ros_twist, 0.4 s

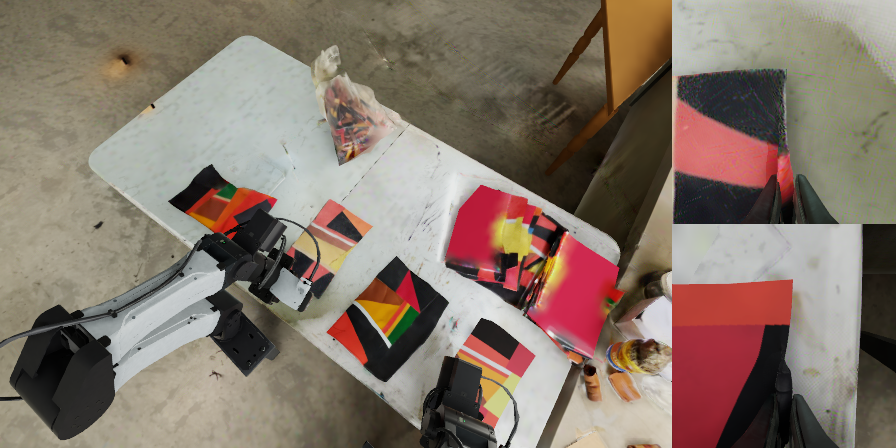R 166 -234 23, 18 -32 -93, -98 -10 -15, 9. L 156 185 24, 30 -34 -89, -95 -21 -23, 9. Camera 63 -25 787, 31 29 -90, 68 -74 0

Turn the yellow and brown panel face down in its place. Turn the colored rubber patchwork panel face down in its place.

right_twist: {linear: {x: 0.000, y: 0.000, z: 0.000}, angular: {x: 0.00, y: 0.01, z: -0.02}}
right_gripper: {position: 0.030}
left_twist: {linear: {x: -0.001, y: 0.000, z: -0.001}, angular: {x: 0.02, y: -0.01, z: 0.00}}
left_gripper: {position: 0.029}
